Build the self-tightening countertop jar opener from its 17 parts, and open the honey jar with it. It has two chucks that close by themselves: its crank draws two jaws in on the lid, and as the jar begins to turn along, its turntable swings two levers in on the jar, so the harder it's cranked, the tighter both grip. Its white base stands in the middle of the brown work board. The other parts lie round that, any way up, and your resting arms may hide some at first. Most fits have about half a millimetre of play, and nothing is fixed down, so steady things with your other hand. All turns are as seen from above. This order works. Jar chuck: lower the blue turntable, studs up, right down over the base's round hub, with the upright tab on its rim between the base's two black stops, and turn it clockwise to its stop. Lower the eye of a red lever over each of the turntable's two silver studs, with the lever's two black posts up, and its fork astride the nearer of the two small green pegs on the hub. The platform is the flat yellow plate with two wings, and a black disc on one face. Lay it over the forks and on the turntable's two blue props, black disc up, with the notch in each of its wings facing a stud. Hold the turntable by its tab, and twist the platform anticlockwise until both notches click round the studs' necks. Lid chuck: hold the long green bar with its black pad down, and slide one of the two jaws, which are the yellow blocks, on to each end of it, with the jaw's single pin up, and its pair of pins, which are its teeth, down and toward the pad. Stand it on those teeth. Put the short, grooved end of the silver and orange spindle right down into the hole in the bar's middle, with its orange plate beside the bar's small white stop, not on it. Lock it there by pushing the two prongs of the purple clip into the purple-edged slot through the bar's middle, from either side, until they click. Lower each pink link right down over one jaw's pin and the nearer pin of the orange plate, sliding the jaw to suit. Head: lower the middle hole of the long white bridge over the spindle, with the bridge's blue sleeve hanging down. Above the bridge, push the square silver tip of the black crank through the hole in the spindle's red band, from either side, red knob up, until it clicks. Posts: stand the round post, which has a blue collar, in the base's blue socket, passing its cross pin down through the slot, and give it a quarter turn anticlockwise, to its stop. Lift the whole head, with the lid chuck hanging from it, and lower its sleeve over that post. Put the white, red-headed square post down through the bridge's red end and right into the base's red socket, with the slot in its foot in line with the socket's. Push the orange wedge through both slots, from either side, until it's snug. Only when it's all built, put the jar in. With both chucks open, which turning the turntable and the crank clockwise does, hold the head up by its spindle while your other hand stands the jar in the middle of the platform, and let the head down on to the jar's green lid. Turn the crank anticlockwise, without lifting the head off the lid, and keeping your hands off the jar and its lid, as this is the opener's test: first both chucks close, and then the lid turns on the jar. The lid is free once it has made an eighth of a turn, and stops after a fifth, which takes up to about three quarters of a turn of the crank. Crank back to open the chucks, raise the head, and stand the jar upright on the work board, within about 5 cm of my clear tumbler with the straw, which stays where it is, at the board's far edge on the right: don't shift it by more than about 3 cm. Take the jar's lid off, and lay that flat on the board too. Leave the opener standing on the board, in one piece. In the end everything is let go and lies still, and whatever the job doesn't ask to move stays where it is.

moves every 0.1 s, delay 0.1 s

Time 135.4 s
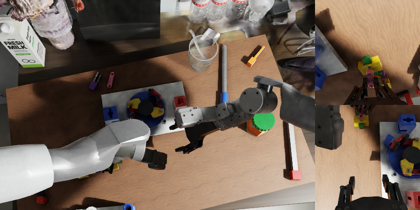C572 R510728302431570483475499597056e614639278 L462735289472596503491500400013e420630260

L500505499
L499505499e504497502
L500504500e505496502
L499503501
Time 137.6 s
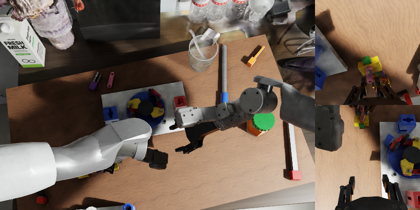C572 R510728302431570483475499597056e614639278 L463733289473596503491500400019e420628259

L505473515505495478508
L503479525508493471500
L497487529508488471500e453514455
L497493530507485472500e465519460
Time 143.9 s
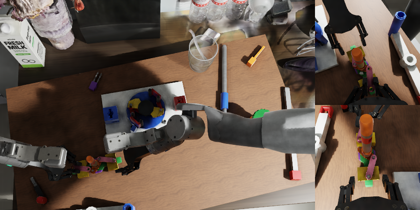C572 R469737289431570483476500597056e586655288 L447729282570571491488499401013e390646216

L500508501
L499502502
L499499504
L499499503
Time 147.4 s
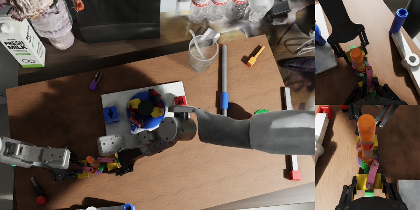C572 R465741288431570481475502597045e581658288 L448731282570571491487500401013e390647217

L502504498
L502505499
L501506499e501496506
L501504499e501496505
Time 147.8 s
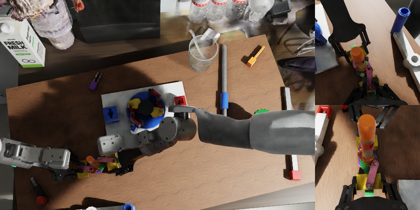C572 R465741288431570481475502597045e581658288 L448732283570571492488501401013e390647217

L500502499
hold
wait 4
L500501499498500499490
L500502499
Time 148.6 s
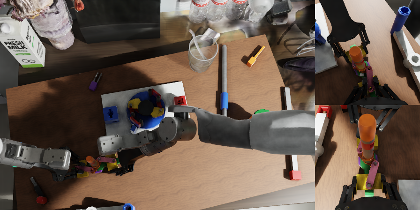C572 R465741288431570481475502597045e581658288 L448733282570571491488500401013e390646218

L500504500
L500505500
L500505499
L500504499e501495505
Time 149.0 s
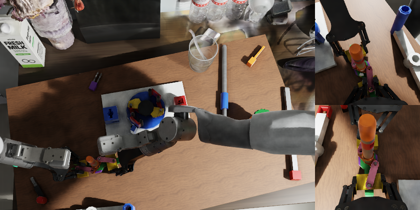C572 R465741288431570481475502597045e581658288 L448734282571570491488499401013e391647219

L500504499e501494506
L500504500
L500504500
L500502500
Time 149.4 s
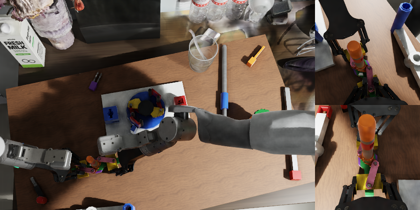C572 R465741288431570481475502597045e581658288 L448736282571570491488499401013e391646221

hold
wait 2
L500501500500500500514
L500501500500500500505
hold
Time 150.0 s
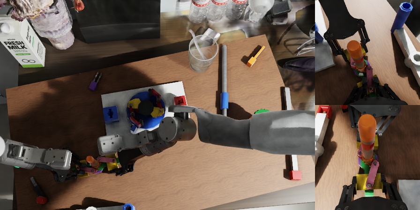C572 R465741288431570481475502597045e581658288 L448736282571570491488499401016e391646221

L499502499
L499502499
L499501499
L499501499
L494496499
L488491500
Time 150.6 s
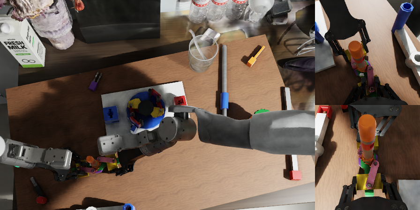C572 R465741288431570481475502597045e581658288 L448736282571570491488499401017e391646221

L482483507500495500517
L480478513501490500517
L486481525501480500511
L494486536501473500500
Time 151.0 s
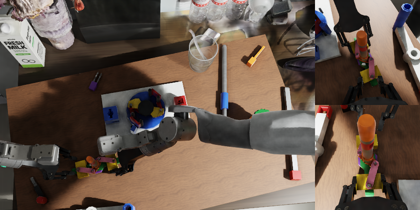C572 R465741288431570481475502597045e581658288 L441731286571571498500498400032e390643217

L500492541501472500500
L503494543501472500500
L506498544501473499500
L508499545501473499500
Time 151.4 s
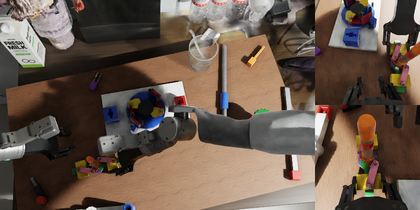C572 R465741288431570481475502597045e581658288 L439729303564571529541499409033e389643215

L511502546500472499500
L513503546500473499500
L514506545500473500500
L515507545500473500500
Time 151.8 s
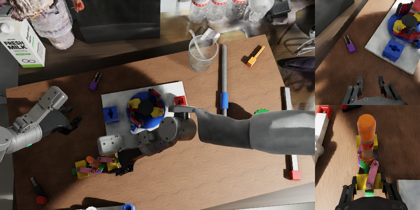C572 R465741288431570481475502597045e581658288 L440731324546571553576500435033e391647219

L516509537500478499500
L514511531501481499500e519526518
L510512521500489499500e516521513
L511512513500496498500
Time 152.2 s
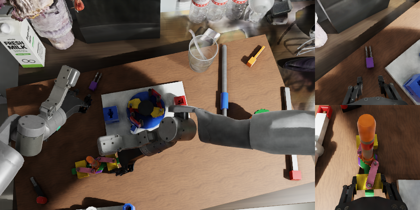C572 R465741288431570481475502597045e581658288 L444735338527571565592501461033e397655227

L503506508
L502500504
L500497502
L501497502
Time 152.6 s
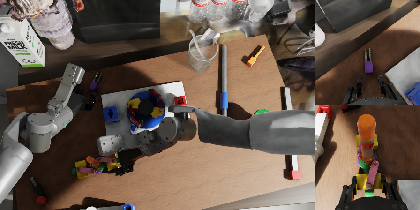C572 R465741288431570481475502597045e581658288 L446739340526571565593500464033e400658230

L501497502
L501497502
L501498501
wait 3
L502503506
L504506510500501500500
L503507510
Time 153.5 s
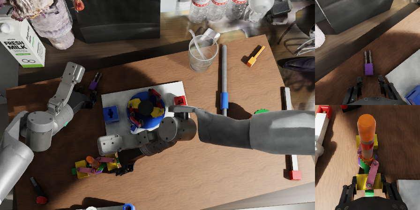C572 R465741288431570481475502597045e581658288 L446739342526571566593499464033e400659231

L501507507
L501507505
L502507505
L502507504
